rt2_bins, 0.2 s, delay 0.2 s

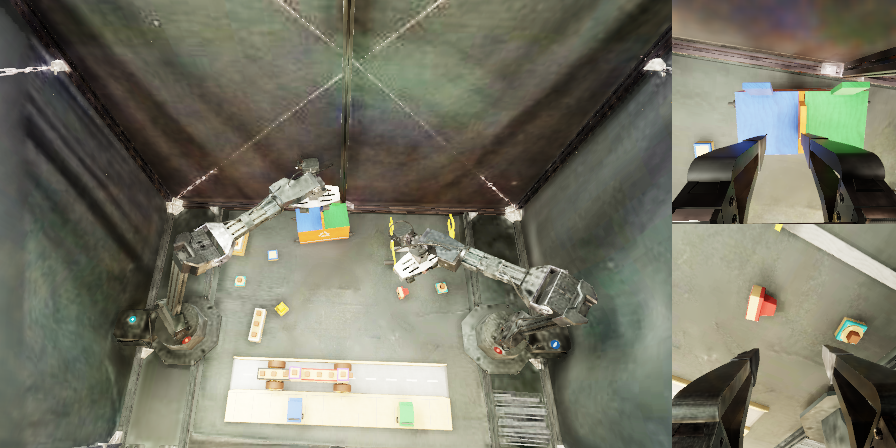R 158 -219 117, -8 -3 -100, 54 -84 -2, 49. L 349 91 159, 20 3 -98, 15 -99 1, 32. Camera -224 7 1240, 44 1 -90, 3 -100 0

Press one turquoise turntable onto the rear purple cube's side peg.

0 130 108 127 124 136 109 22 128 128 128 128 128 128 105
